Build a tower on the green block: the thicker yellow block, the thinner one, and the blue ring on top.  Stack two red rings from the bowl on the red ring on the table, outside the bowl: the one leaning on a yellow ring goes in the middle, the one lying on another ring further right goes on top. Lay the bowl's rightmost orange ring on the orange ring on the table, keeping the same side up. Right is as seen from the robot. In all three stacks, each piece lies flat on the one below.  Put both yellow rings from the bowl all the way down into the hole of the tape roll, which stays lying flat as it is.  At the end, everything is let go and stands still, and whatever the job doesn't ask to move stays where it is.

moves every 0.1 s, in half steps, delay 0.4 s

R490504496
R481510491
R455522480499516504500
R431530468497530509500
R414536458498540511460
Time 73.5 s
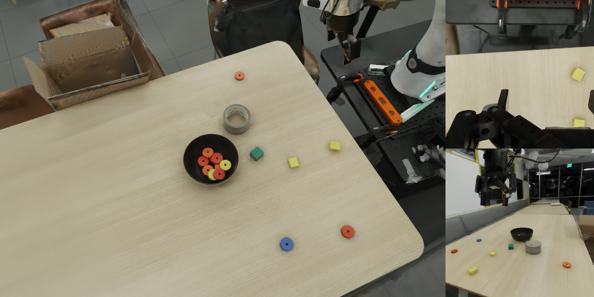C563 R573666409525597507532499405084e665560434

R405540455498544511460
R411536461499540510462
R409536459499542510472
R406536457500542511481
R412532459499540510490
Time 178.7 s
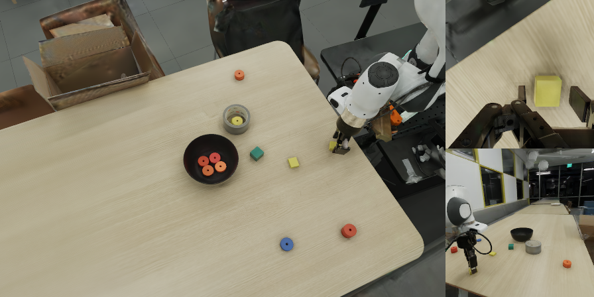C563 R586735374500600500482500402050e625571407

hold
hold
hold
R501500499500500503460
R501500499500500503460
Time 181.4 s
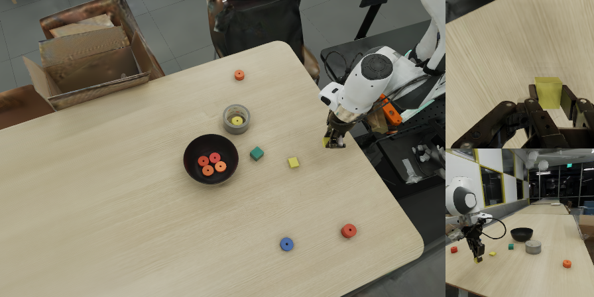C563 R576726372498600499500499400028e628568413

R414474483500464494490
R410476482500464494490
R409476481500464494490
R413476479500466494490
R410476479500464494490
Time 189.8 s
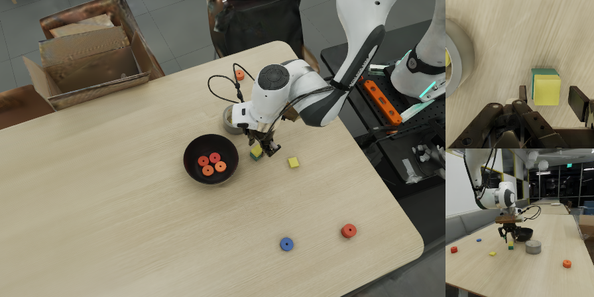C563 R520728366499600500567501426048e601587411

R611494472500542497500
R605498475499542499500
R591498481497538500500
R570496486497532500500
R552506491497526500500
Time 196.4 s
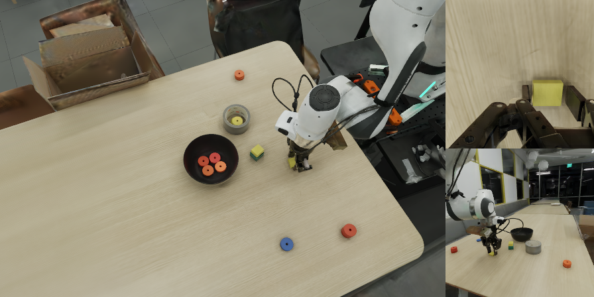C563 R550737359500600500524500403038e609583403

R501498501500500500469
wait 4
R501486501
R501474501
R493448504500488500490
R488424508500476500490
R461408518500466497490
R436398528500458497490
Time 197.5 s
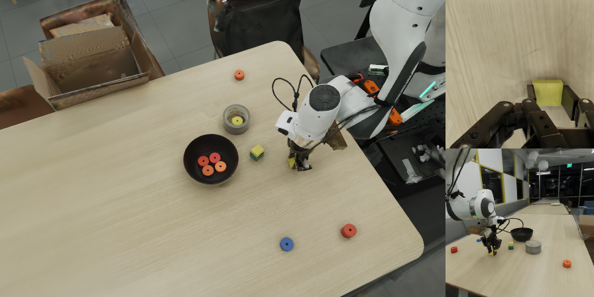C563 R550736359499600500524500403031e610583403

R412398533501456496490
R399402532501454496490
R402410526500454494490
R406418519498454493490
R427448511498460493490
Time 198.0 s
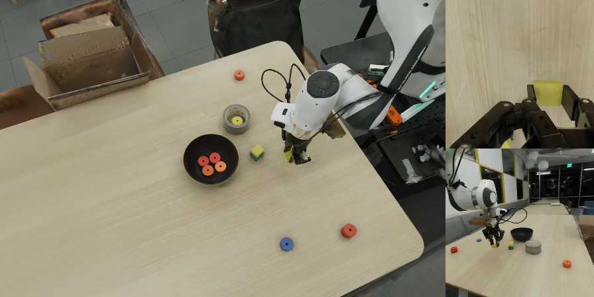C563 R543724360497600500538501407032e613578408

R446474502498466493490
R465498497496474493490
R476512491496480493490
R484522491496486493490
R488526489497490492490
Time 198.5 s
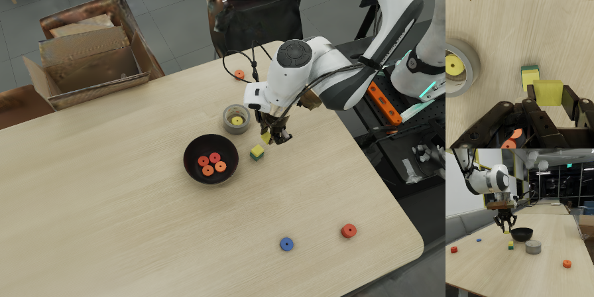C563 R525708367497600501559503419032e613576414

R491528489496492493490
R493528490497492494490
R493524490497494494490
R491518489496494496490
R490512490496494496490
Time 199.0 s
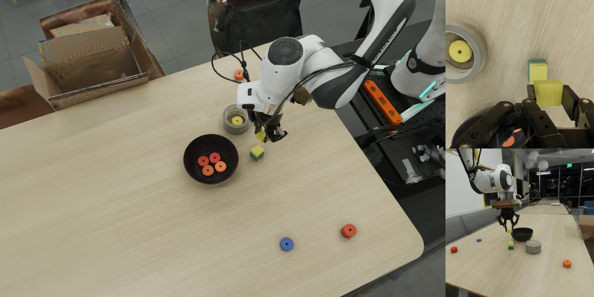C563 R522709367497600501565502424032e611578414

R490508490496494496490
R490508490496494496490
R490508490496494496490
R493508493497496497490
R497506494
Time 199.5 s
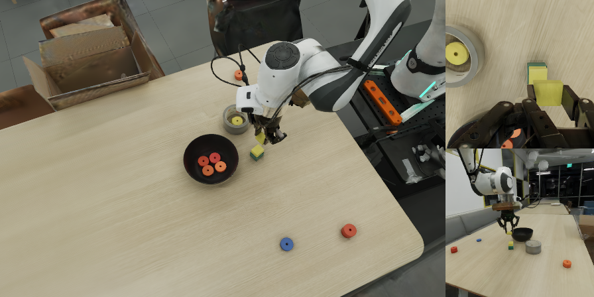C563 R522711367499600501566502425032e609579414

R501504496
R504500496
R504496498
R503496500
R501496501
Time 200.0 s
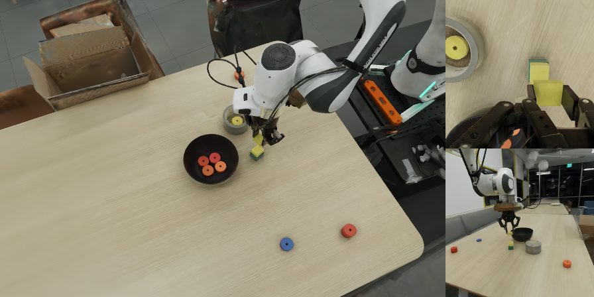C563 R521712367499600500568501426032e607580414

R503498503
R503498503
R503498503
R503498503
R503498503
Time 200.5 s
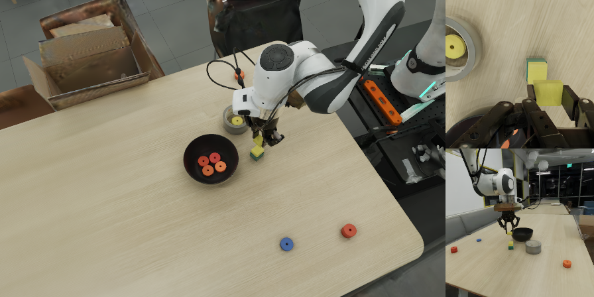C563 R521712366500600500568500426032e607581414

R502512504
R500528503
R499542504
R499552504
R494546503
R490544502
R489538500
R487534499500500506490
R487532499500498506490
R486524498500498506490
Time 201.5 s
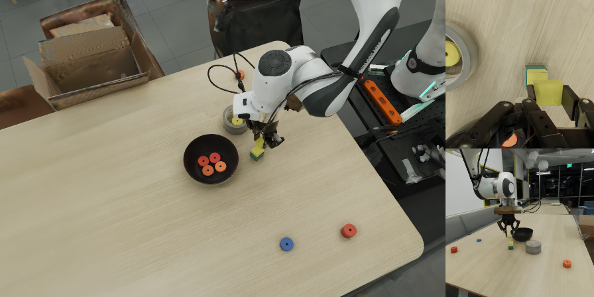C563 R522718367502600500567498426032e605582413

R486524498502498507490
R486526498502498507490
R484526499502498507490
R484526499502498507490
R486520498502498507490
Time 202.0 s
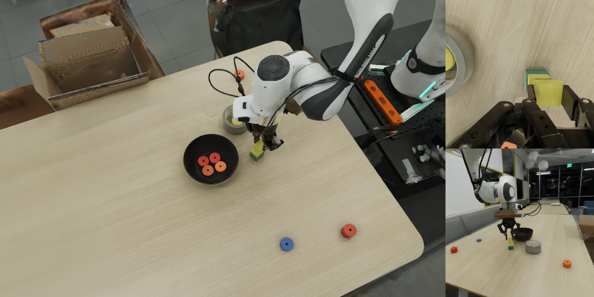C563 R523722367503600499567498426032e603584413

R486516498502498507490
R486512498502498507490
R486510498502498507490
R486510498502498507490
R489510498
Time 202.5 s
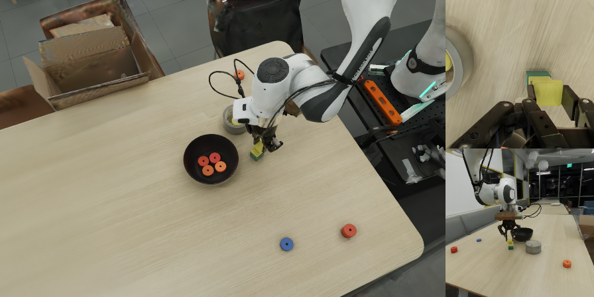C563 R523724367502600499567498426032e602586413

R493508499
R496504499
hold
hold
hold
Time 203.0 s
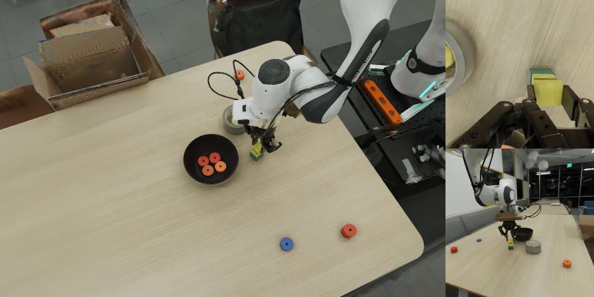C563 R521725367500600499568499427032e602586412

hold
hold
hold
hold
R501500501501500499521
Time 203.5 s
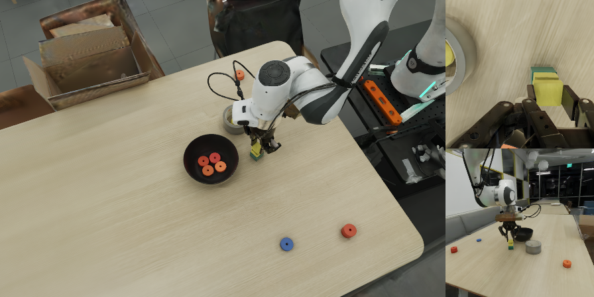C563 R521725366499600499568500427032e601587412

R503500500501500499521
R503500500501500499521
R503500500501500499515
R501500501501500499506
hold
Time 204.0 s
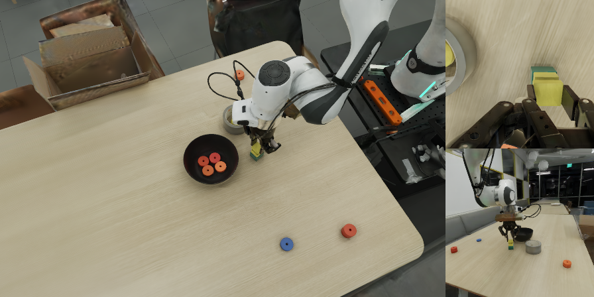C563 R520725366499600499568500426034e601587412

hold
hold
hold
hold
hold
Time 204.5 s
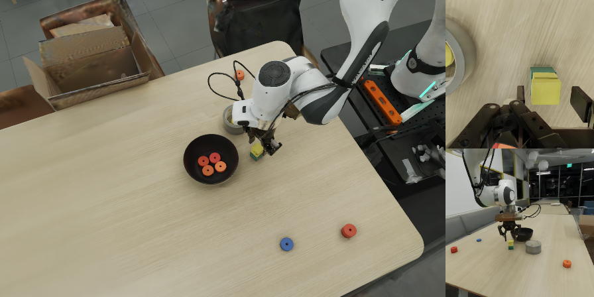C563 R521725366499600500568500426052e601587412

hold
R500488500
R500476500
R504456487
R509436473
R521444445500500500506
R530456424497500500506
R536476408497500500505
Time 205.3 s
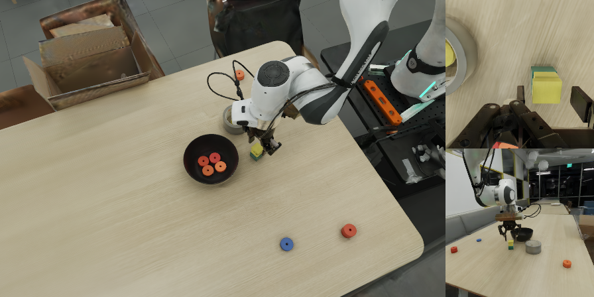C563 R520725366500600500568501426052e602586411

R530488432
R527494433
R522500430
R521502416
R516506430
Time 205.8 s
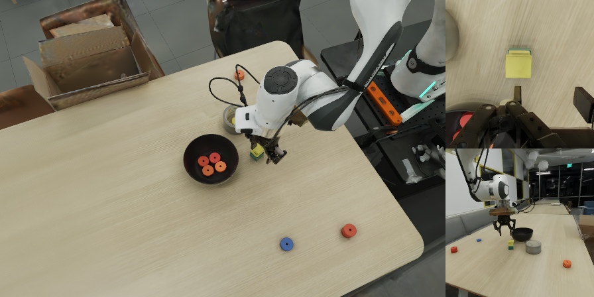C563 R523719355499600500568501427058e604585408

R517508426
R517508423
R518508413
R513506430
R514506426
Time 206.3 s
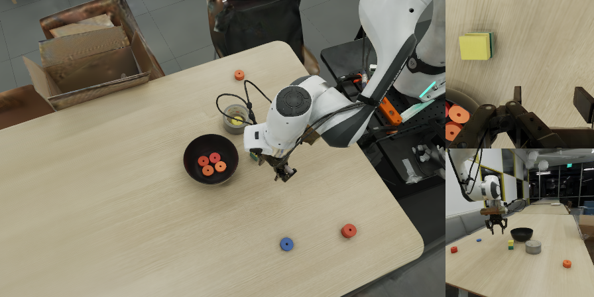C563 R527718342499600500568501426058e605586403

R514508420
R517508412
R513506427
R514508423
R514508420
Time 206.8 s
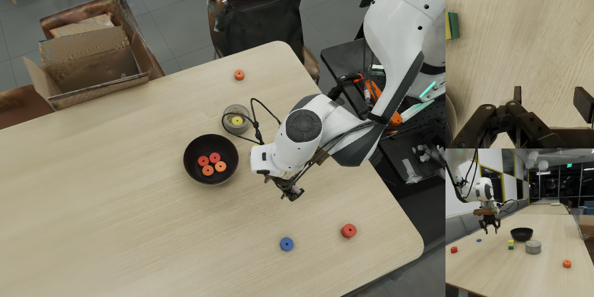C563 R531719330499600500568501426058e605590397

R515508410
R512506426
R513508425
R512508426
R510508427
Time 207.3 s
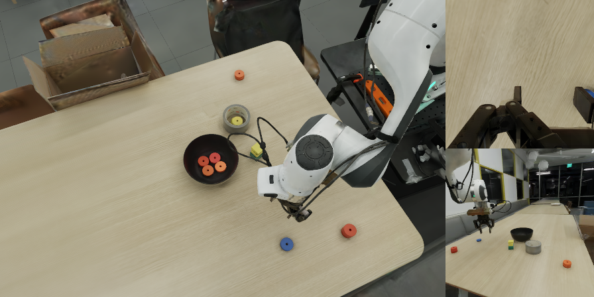C563 R534720314499600500568501426058e605595391

R506508443
R504516455
R500524467
R498526473
R498526476
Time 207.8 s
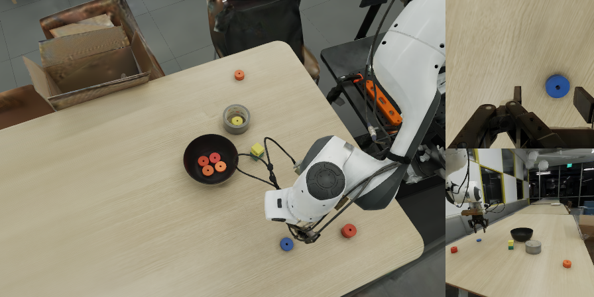C563 R538721302499600501568501426058e606600385

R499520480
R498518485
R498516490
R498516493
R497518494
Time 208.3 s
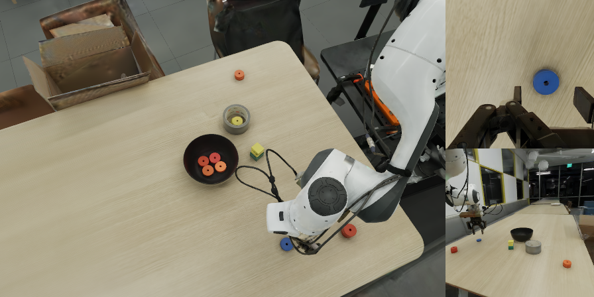C563 R539725296499600500568501426058e605606381

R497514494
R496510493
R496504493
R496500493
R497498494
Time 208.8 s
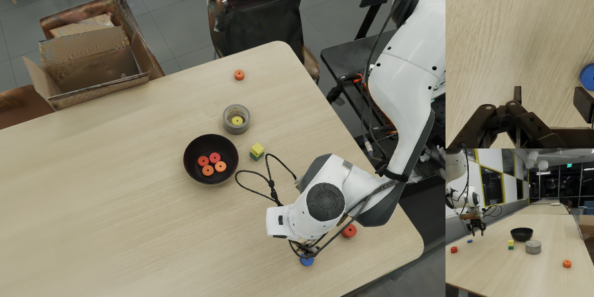C563 R539728295499600501568501426058e604608380

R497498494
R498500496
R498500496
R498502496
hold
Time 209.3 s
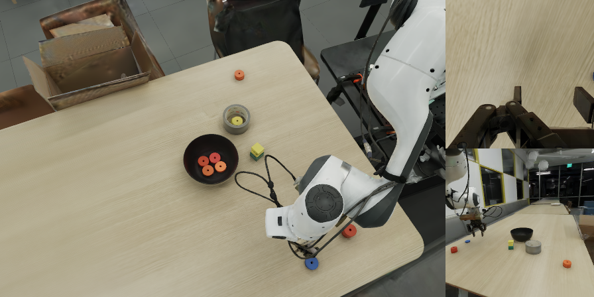C563 R539729295499600501568501426058e604609379

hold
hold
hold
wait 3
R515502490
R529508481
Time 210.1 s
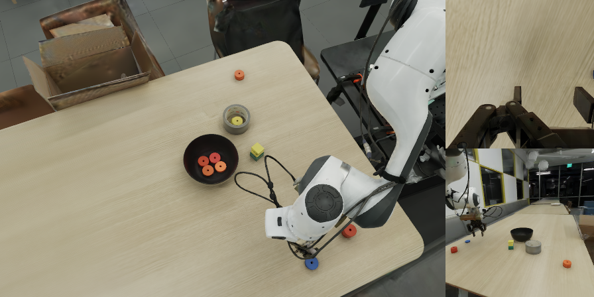C563 R538730294499600500568501426058e604610379

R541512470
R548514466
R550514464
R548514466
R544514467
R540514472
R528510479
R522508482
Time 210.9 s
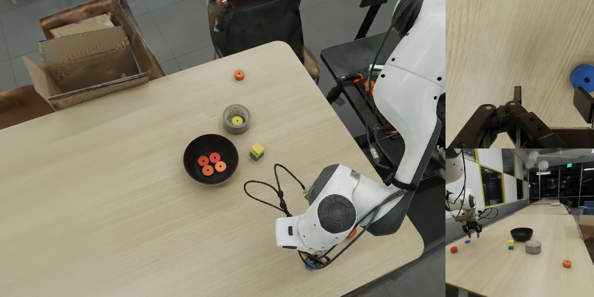C563 R546732289500600499568500427058e606611377

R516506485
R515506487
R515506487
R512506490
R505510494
